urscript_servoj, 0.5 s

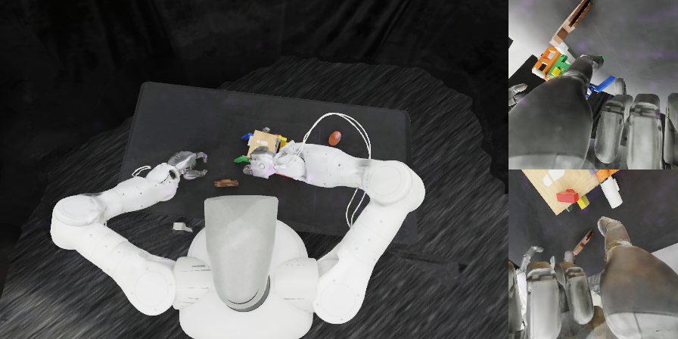R joints 117 -32 -50 107 -132 -21 4, 403 -30 180, 43 12 -90, -3 -99 -15, 57, tips -52 -63 201, -50 -131 202, -24 -78 98, -3 -82 92, 18 -87 80. L joints 99 -59 -54 102 -67 -26 -4, 429 189 77, 8 -50 -86, 99 11 2, 31, tips -46 73 197, -45 112 197, -25 75 101, -5 78 96, 15 80 86. Camera 42 -27 1288, 30 1 -96, 2 -100 -1
servoj([2.0393, -0.5502, -0.8666, 1.8711, -2.3030, -0.3733, 0.0734]) # right
rq_move(103) # right
set_thumb([-0.052, -0.063, 0.201]) # right
set_index([-0.050, -0.131, 0.202]) # right
set_middle([-0.024, -0.078, 0.098]) # right
set_ring([-0.003, -0.082, 0.092]) # right
set_little([0.018, -0.087, 0.080]) # right
servoj([1.7363, -1.0381, -0.9355, 1.7822, -1.1651, -0.4516, -0.0616]) # left
rq_move(171) # left
set_thumb([-0.046, 0.073, 0.197]) # left
set_index([-0.045, 0.112, 0.197]) # left
set_middle([-0.025, 0.075, 0.101]) # left
set_ring([-0.005, 0.078, 0.096]) # left
set_little([0.015, 0.080, 0.086]) # left

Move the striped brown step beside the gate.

servoj([2.0487, -0.4272, -0.8710, 1.8732, -2.2724, -0.3319, 0.0120]) # right
rq_move(95) # right
rq_move(164) # left
set_thumb([-0.045, 0.073, 0.197]) # left
set_index([-0.044, 0.111, 0.197]) # left
set_little([0.015, 0.081, 0.086]) # left
